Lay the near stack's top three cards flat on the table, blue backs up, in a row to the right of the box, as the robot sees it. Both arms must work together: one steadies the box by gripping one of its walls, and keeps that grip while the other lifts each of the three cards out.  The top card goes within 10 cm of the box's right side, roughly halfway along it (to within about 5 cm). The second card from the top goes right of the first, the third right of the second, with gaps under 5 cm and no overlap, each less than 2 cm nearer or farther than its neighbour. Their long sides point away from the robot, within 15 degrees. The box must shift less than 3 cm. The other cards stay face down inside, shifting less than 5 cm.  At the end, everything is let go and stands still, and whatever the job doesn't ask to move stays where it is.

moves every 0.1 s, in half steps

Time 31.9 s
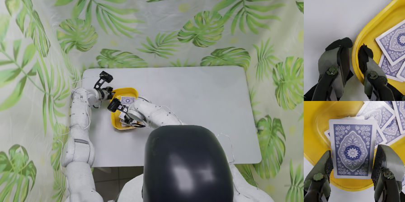C567 R465794355467592519547499588055e548725297 L441803391541578547583489445008e425727289

R500496503
R500496503
R500496503
R500496503
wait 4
R513498504500510500500
R524496507499518501500
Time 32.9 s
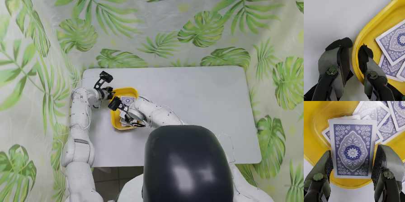C567 R467793356467592521551499586055e550726297 L441803391541578547583489445008e425727289

R541496509499526501500
R554496510497534500500
R563500513497532500500
R565504513497528500500
R558508511497522500500
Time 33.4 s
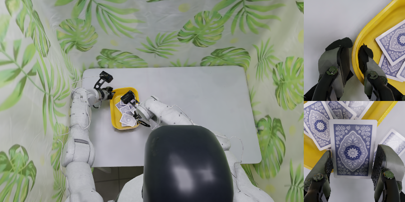C567 R482792360474593527573500568055e561730297 L441803391541578547583489445008e425727289

R558510511497518500500
R565512513497520500500
R572514517497520500500
R547512509499512501500
R545510508499514501500
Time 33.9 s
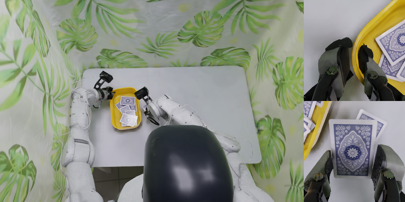C567 R497794364478593530583502556055e571733296 L441803391541578547583489445008e425727289

R557512510497518500500
R571514515497520500500
R547510509499512499500
R545516508499514499500
R555522512497522500500
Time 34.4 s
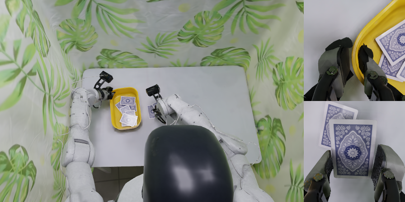C567 R511797367483593531591502542055e578735294 L441803391541578547583489445008e425727289

R567526514497524500500e531502494
R538518506499514501500e521498498
R520526502499514499500
R510534501499518499500
R511540497497516500500
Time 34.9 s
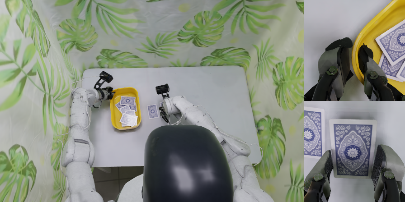C567 R520803369488594533596503526055e580736293 L441803391541578547583489445008e425727289

R510534498497514500500
R504520498499508499500
R498516496500506500500
R500518497
R500522494497506500500
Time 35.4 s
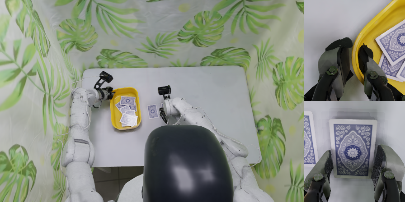C567 R521808370491594533598503519055e578737292 L441803391541578547583489445008e425727289

R498518496497506500500
R497518497
R500518497
R498514496
R496508496500498500514
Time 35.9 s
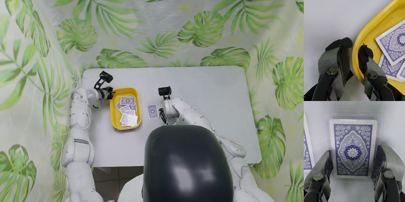C567 R521811370491594533599503517057e577738291 L441803391541578547583489445008e425727289

R497506497500498500509
R498504496
R498504496
R498504496
R498504496
R499504499
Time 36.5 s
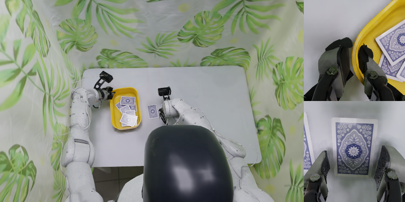C567 R521811369491594533598503517064e577738291 L441803391541578547583489445008e425727289

hold
hold
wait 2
R500484500500496500500
R500466500500492500500
R497440503503480500500
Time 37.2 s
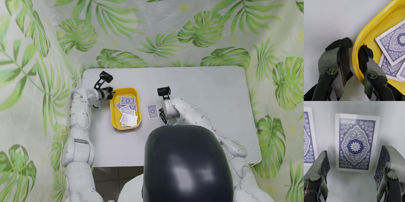C567 R520807368489594531597504522064e578737292 L441803391541578547583489445008e425727289

R492426503504468498500
R469438498504466498500
R447456491504468501500
R452472490501478501500
R447482488501482501500
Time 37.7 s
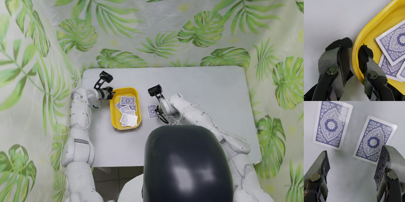C567 R511796366482594530588503547064e579733295 L441803391541578547583489445008e425727289

R437488484503480500500
R429488482501476499500
R456490491501486499500
R459490491501488501500
R446492487500482500500
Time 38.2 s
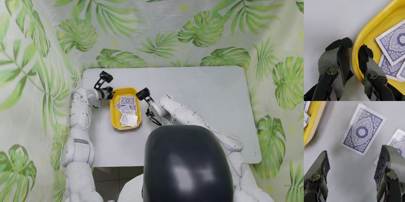C567 R497795362477594527579502561064e572732297 L441803391541578547583489445008e425727289

R429488482503476500500
R456490491503486500500
R459492491501486499500
R445492488501480499500
R426488482501476501500
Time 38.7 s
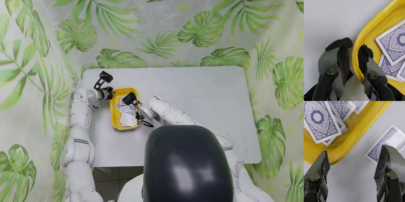C567 R481793358472593523567501574064e562729298 L441803391541578547583489445008e425727289

R430494483501474501500
R439498486503472500500
R457500490501480499500
R467508494501482499500
R473514496503480500500
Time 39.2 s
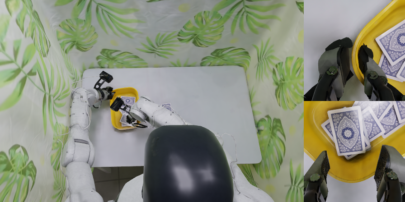C567 R468794354468593518549500587064e552726298 L441803391541578547583489445008e425727289

R477516495501482499500
R483512498501486499500
R490512502501492499500
R499512504500496500500
R503512503500496500500
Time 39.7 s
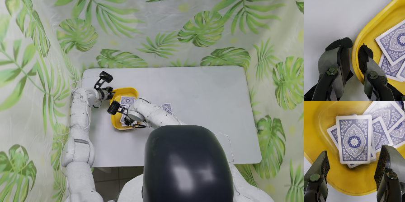C567 R465798353466593515540500592064e547724297 L441803391541578547583489445008e425727289

R503512503500496500500
R501514501501496499500
R501512501501496499500
R500508500
hold
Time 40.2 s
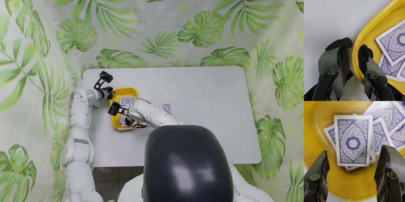C567 R465800354466593515537499593064e546724296 L441803391541578547583489445008e425727289

hold
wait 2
R494514503500500503500
R490530504503500506500
R496536502
R499534499
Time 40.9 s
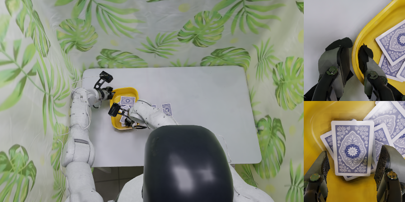C567 R463806354464592516537499593064e543724295 L441803391541578547583489445008e425727289

R499520499
R501510499
R501506501
R500504500
hold
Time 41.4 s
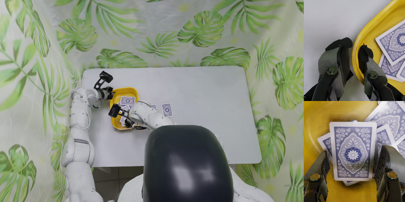C567 R463808354464592516537499593064e540724293 L441803391541578547583489445008e425727289

hold
R500500500500500500495
R500500500500500500495
R500500500500500500495
R500500500500500500495
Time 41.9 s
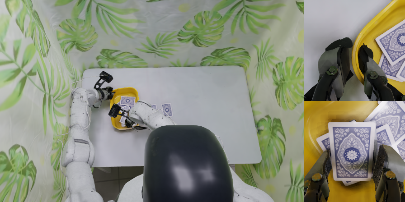C567 R463808354464592516537499593058e540724293 L441803391541578547583489445008e425727289

R500500500500500500495
R500500500500500500495
R500500500500500500495
R500500500500500500495
R500500500500500500495
